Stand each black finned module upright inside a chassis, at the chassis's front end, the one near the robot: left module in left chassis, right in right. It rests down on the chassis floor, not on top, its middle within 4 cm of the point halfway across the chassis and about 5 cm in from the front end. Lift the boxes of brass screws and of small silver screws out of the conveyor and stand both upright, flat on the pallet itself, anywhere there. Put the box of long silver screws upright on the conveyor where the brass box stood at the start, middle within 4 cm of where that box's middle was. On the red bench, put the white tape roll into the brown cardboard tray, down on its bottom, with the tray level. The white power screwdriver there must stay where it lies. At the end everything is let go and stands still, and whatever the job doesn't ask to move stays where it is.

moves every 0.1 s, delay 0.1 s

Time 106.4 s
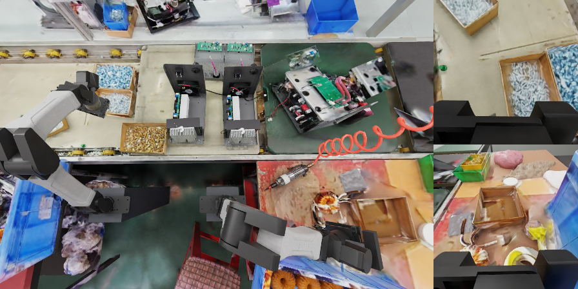C577 R614673209584554500499501400037 L370691337452585519525493597032

L489497510505488499500
L489497511505489499500
L489497510504489499500
L490496510504491499500
L492494510504493499500
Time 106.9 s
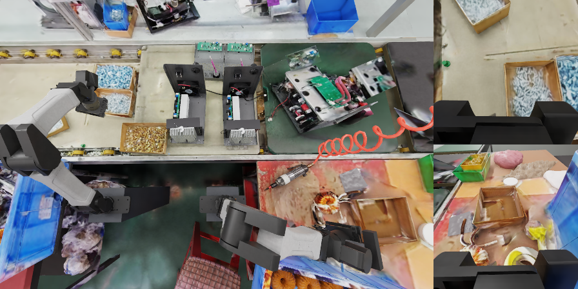C577 R614673209584554500499501400037 L367693338451586513514493599032

L494493509504496500500
L495493509504497500500
L495493508504497500500
L495494508504497500500
L496495506503498500500
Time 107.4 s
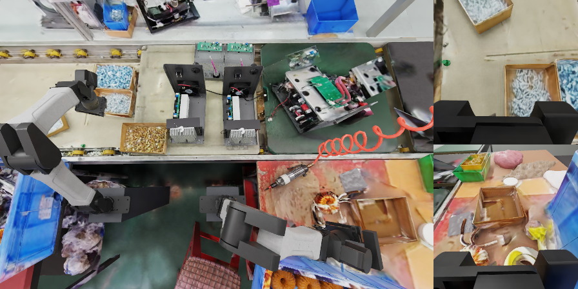C577 R614673209584554500499501400037 L367692339450586513511491599032

L497496504
L499498503
L500499502
hold
hold
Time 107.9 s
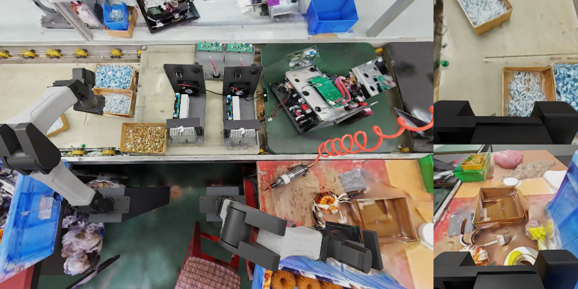C577 R614673209584554500499501400037 L366691340450586514509489599032

hold
L499511500500499500500
L498521500500497500500
L499521498
L499525493497498500500
L500525493
L500526492497499500500
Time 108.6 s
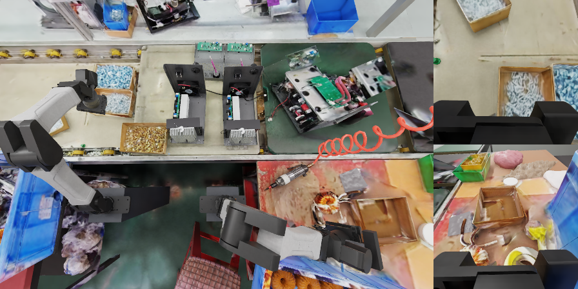C577 R614673209584554500499501400037 L365695343450585516507486599032

L500525490496500500500
L500522490496500499500
L500517490496500500500
L501516490497500500500
L501517491497500500500
